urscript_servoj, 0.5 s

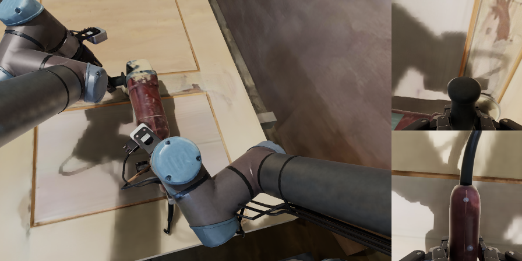R joints 114 -88 139 -163 -100 19, 381 -67 78, 42 -2 -91, -6 100 -5, 40. L joints 63 -60 94 -141 -112 52, 647 40 101, 7 -46 -88, 99 16 -1, 33. Camera 79 6 753, 48 -23 -85, -25 -96 12
servoj([1.9962, -1.5291, 2.4226, -2.8461, -1.7533, 0.3269]) # right
rq_move(138) # right
servoj([1.1081, -1.0391, 1.6322, -2.4559, -1.9509, 0.9015]) # left
rq_move(159) # left

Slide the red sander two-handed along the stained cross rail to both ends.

servoj([1.8812, -1.5955, 2.4961, -2.8752, -1.7095, 0.2218]) # right
rq_move(254) # right
servoj([1.0509, -1.0078, 1.5913, -2.4608, -1.9346, 0.8448]) # left
rq_move(254) # left
